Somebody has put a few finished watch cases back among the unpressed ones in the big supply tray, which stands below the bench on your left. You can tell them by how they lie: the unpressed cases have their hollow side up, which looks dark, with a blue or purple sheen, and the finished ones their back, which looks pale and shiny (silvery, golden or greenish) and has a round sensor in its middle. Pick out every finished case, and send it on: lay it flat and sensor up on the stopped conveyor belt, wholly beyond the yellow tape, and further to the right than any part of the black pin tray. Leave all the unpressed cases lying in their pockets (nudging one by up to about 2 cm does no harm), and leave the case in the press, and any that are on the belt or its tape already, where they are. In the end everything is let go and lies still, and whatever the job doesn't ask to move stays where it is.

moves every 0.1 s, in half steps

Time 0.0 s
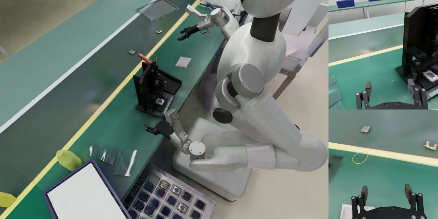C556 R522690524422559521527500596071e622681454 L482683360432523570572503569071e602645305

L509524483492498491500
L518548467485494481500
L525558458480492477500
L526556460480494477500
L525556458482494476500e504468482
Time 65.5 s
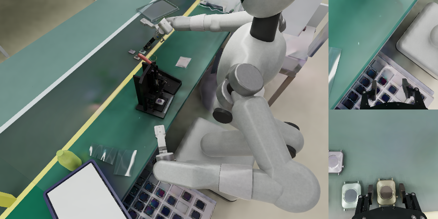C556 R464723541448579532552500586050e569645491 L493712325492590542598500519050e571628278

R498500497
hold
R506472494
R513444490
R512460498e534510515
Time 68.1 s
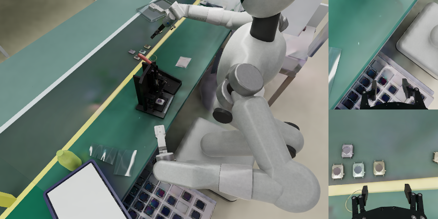C556 R480696536447579532552500586070e593648502 L493712325492590542598500519050e571628278

hold
hold
hold
hold
hold
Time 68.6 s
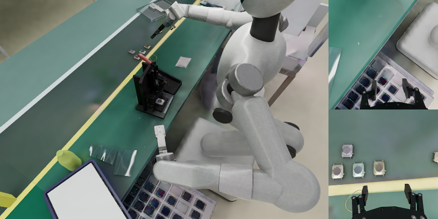C556 R480696536447579532552500586070e593648502 L493712325492590542598500519050e571628278

done
